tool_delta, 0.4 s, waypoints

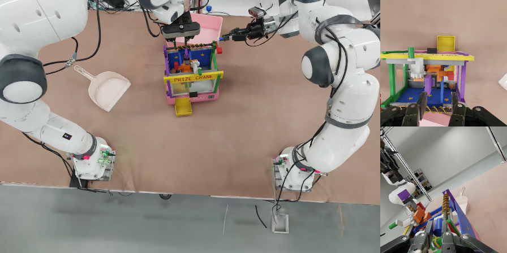R 174 786 720, -97 12 -21, -13 51 85, 14. L -37 665 580, 0 100 0, -99 0 -17, 36. Camera 1090, 1 95 32, 100 -1 0

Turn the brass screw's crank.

R486485503498496499487 L500500500500500500501
